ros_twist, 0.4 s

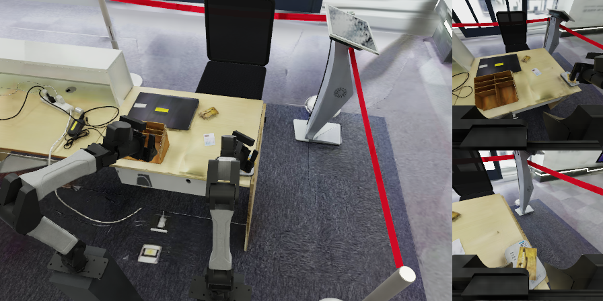R 535 -255 67, 75 -40 -53, -46 -89 2, 72. L 393 106 228, 83 -23 -51, -26 -96 0, 70. Camera -300 -329 1087, 65 12 -75, 18 -98 0

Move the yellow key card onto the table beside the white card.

right_twist: {linear: {x: 0.004, y: -0.002, z: -0.040}, angular: {x: 0.00, y: 0.01, z: 0.01}}
right_gripper: {position: 0.072}
left_twist: {linear: {x: -0.001, y: 0.000, z: -0.001}, angular: {x: 0.00, y: 0.00, z: 0.00}}
left_gripper: {position: 0.070}
